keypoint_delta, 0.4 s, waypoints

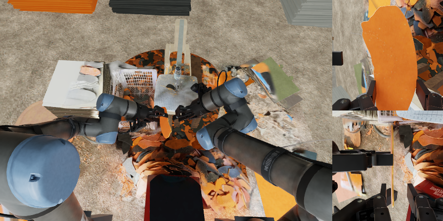R 53 763 354, -65 76 -3, 75 65 9, 31. L -19 824 384, 74 66 8, -66 75 -7, 57. Camera 897, 0 89 46, 100 0 0

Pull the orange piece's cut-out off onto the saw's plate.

R455550494500498494492494492 L500500500507492501493508499
